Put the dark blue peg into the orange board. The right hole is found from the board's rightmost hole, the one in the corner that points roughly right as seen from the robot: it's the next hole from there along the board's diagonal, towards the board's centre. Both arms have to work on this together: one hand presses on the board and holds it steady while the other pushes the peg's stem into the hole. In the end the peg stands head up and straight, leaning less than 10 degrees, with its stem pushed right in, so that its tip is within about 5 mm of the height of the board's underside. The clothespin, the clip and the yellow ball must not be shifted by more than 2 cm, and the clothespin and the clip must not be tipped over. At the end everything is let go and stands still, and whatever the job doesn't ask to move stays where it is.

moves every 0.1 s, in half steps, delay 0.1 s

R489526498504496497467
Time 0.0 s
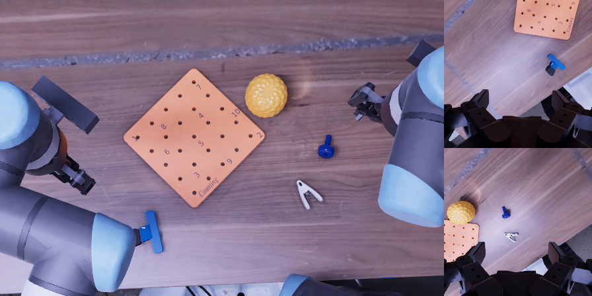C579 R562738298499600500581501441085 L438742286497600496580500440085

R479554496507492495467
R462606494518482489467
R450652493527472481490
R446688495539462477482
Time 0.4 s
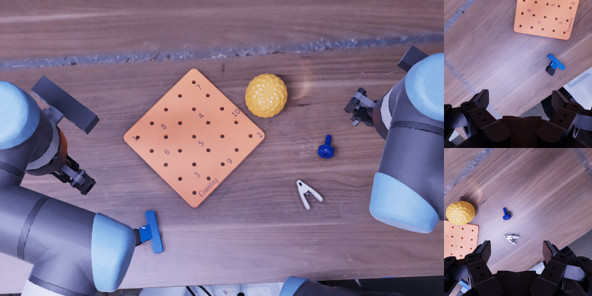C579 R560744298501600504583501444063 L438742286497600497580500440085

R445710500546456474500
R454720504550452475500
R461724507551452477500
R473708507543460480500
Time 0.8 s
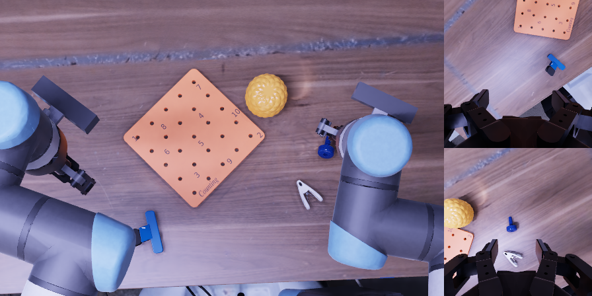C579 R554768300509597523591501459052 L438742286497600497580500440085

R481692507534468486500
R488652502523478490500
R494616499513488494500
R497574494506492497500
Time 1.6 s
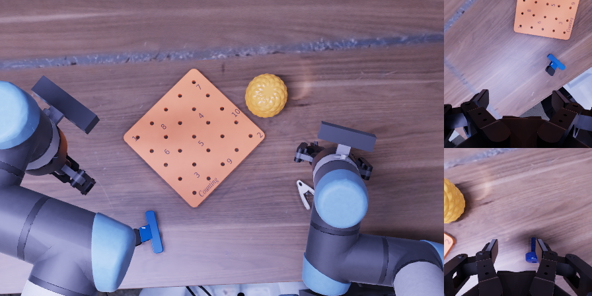C579 R551797302511590541597500475052 L438742286497600497580500440085

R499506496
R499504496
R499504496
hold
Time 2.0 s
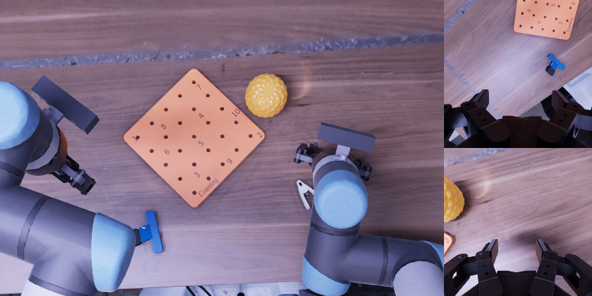C579 R551798301511591541597500475052 L438742286497600497580500440085

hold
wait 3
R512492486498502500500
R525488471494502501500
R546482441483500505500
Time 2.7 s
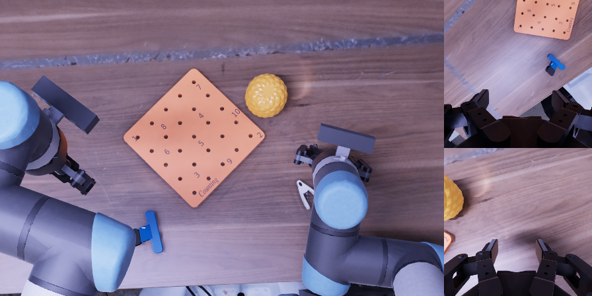C579 R551798301511591540597500475052 L438742286497600497580500440085

R565480418473500507500
R566486413463500511500
R562496414457500512500
R545504435463500511500
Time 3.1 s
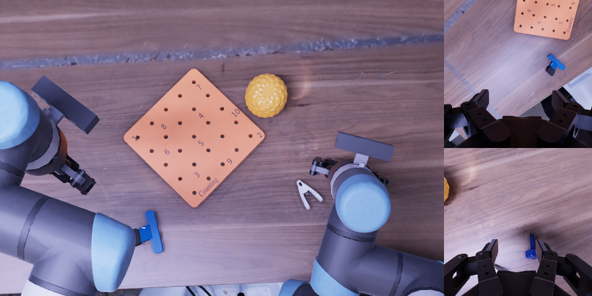C579 R558796293509595531597499475052 L438742286497600497580500440085

R531510456471500509500
R518508475483500505500
R510506488490500504500
R505502495
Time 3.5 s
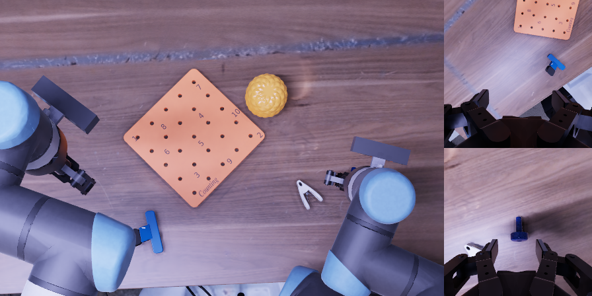C579 R562797286505598518597500474052 L438742286497600497580500440085

hold
hold
R502498502
R502496502
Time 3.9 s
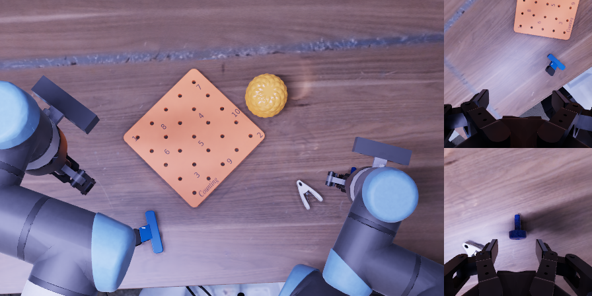C579 R563798285504599516597500474052 L438742286497600497580500440085

R500496502
R500498502
hold
hold
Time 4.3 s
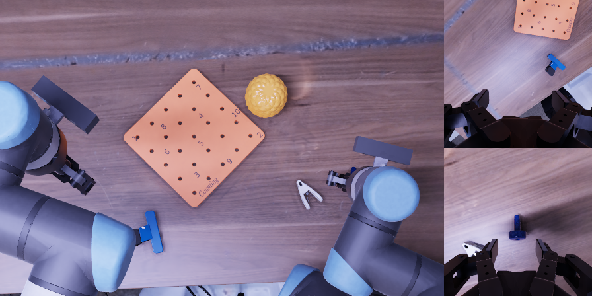C579 R563797286504599517597500474052 L438742286497600497580500440085

hold
R500508502
R501516504
R501532506500496500500
R501546506
R501558506500494500500
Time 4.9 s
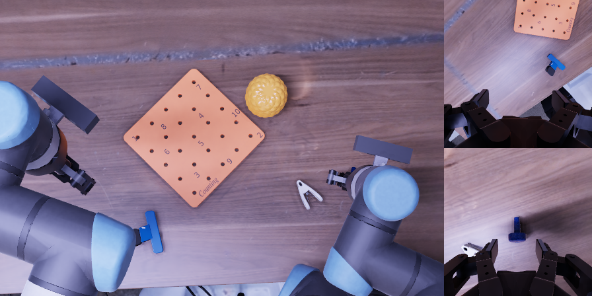C579 R563799287504598517597500475052 L438742286497600497580500440085

R501564504
R500562502
R500558502
R500546500
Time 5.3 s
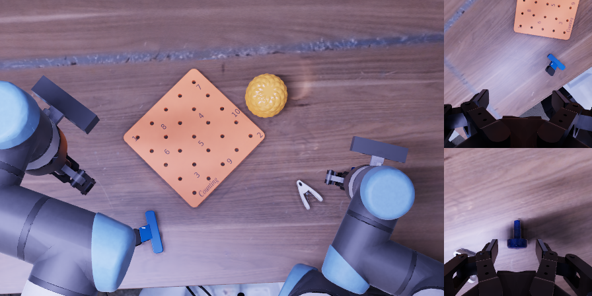C579 R564805288504598518597500477052 L438742286497600497580500440085

R500536498
R499524496
R499516496
R499510496
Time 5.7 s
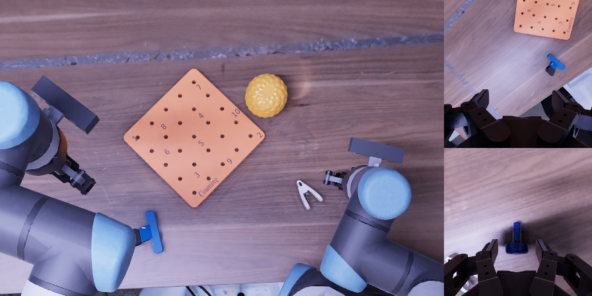C579 R564809288504598518597500477052 L438742286497600497580500440085

R499506496
R499504496
R499504496
R499504496
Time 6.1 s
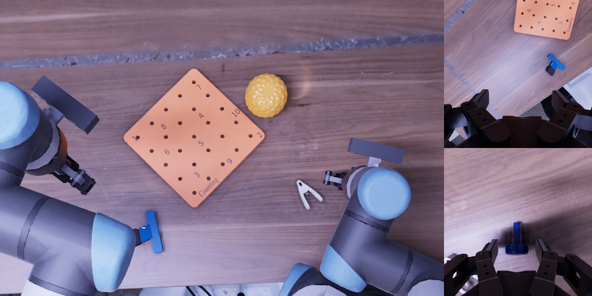C579 R564810288504598518597500477052 L438742286497600497580500440085

R499502496
hold
hold
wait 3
R500500502500500500460
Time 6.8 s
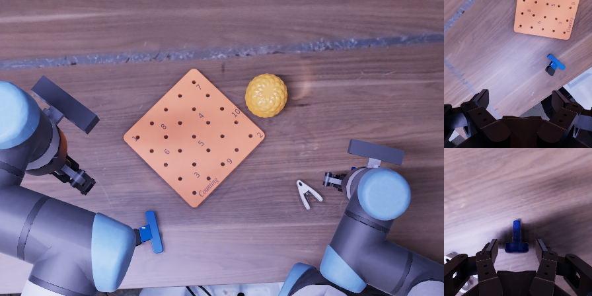C579 R564811287504598517597500477052 L438742286497600497580500440085

R500500502500500500460
R500500502500500500460
hold
R500500502500500500462
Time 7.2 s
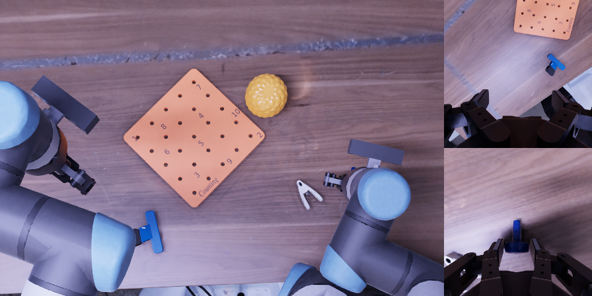C579 R564810287504598517597500477034 L438742286497600497580500440085

R500500500500500500470
R500500500500500500470
R500500500500500500470
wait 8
R492474503496498501490 L518514501500502502460
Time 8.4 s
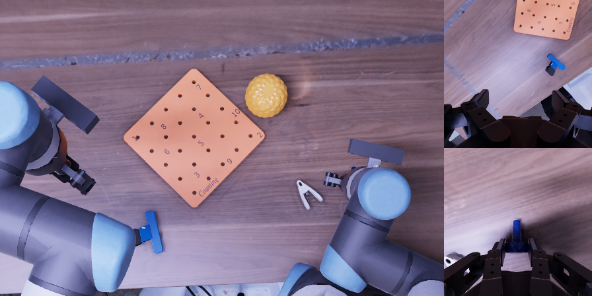C579 R564810288504598517597500477031 L438742286497600496580500440085

R485450505494496501490 L537528502502504502460
R452422517474482505490 L572558506505510505460
R423402526456468506490 L603584506507516507490
R393402537440454506490 L625604508510524510460
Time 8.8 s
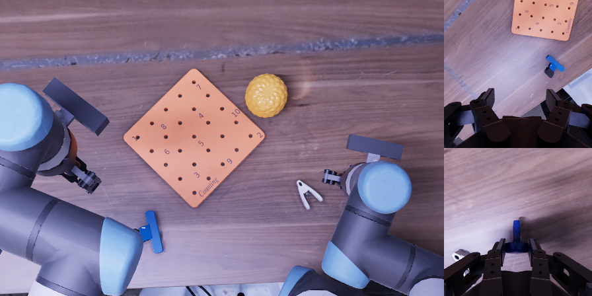C579 R561806289502599513598500480031 L442745286496600497579501439062

R370408543428446505490 L640618510512530512460
R354424548419440500490 L644628509517538513460
R344438550416438495490 L644634509519544515460
R339456553415436489490 L640638510521548517468
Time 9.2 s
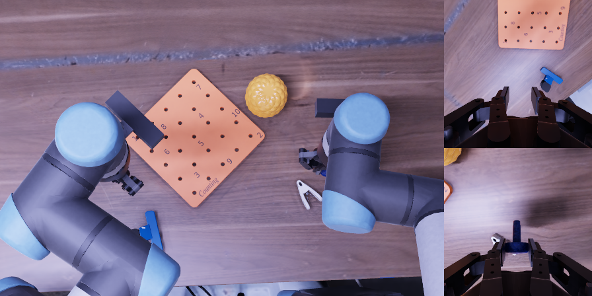C579 R547795294500599486600500501031 L457758288491600502571508430024

R337468555414436483490 L636640511525552518484
R335482557415436476490 L628644512527556518494
R335492557416436472490 L622648511529560517495
R340508559419436468490 L610652511531560515500
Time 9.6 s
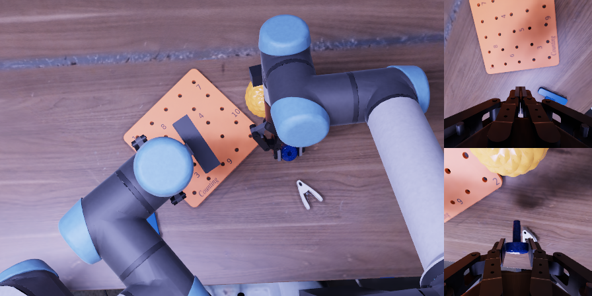C579 R528791301513587453596500527031 L473775289486598514554520418001

R344520558422438463490 L597656511531560513500
R361540551435446465490 L575648511526548510500
R378554544446454469490 L557640510521538506499
R410558532464468478490 L536612508515524503499
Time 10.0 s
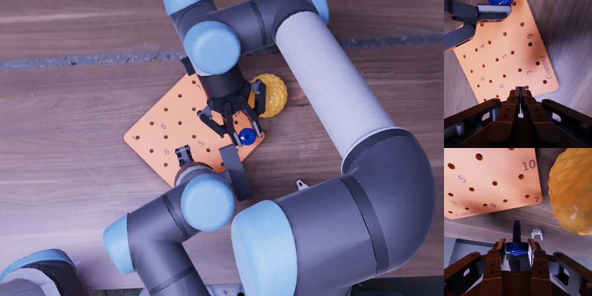C579 R510792308538566435586499551031 L486794291486595529532532411001

R441556521477480486490 L521586504509514503499
R466542512488488492490 L511554504504508501499
R483528505493494495490 L506532501
R492516503 L504516501
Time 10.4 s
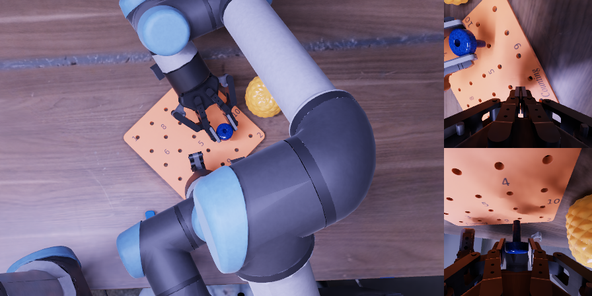C579 R501799311550555433580500559031 L489805291487593535525537410001

R496508501 L502508502
R500504500
hold
hold
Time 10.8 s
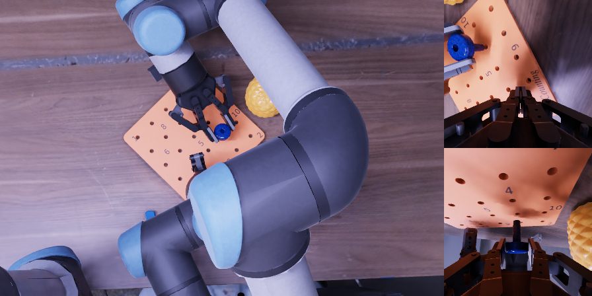C579 R500800311551553432580500560031 L489807291487593535524537410001

hold
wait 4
L500504500
L500506500
L500510500
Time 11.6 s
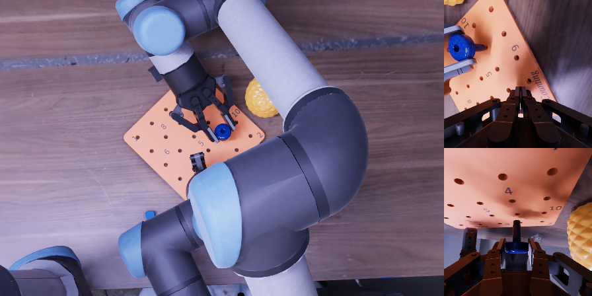C579 R500800311551553432580500560031 L489807292487593535524537410001

L500510500
L500508500
L500508498
L500506498
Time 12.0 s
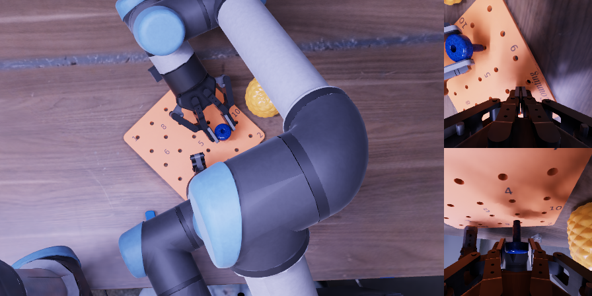C579 R500800311551553432580500560031 L489808292487593535524537410001

L500506498
L500506500
L500506500
L500506500
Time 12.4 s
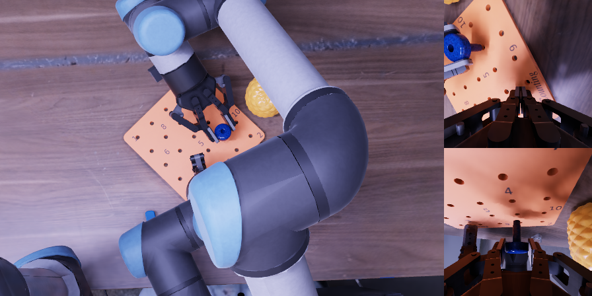C579 R500800311551553432580500560031 L489809291487593535524537410001

L500504500
L500504500
hold
hold
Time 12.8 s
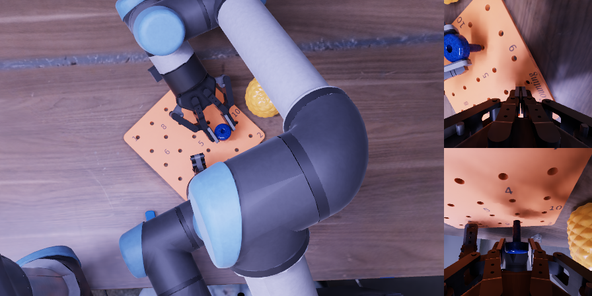C579 R500800311551553432580500560031 L489809292487593535524537410001

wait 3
R498502502
R498504502
R499504504
R499506504
R499508504 L500502498
R501510504
R501510504
R501510504
R501510504
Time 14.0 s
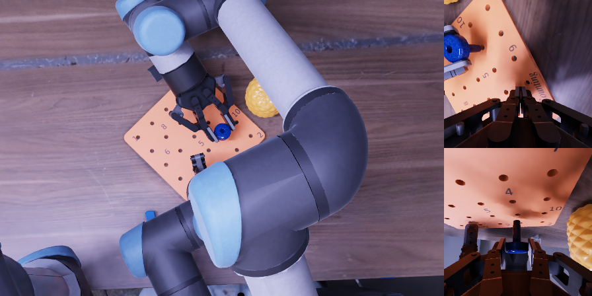C579 R500801311551553433580500560031 L489810292487593535524537410001

R501512504
R500512502
R500510502
R500508502
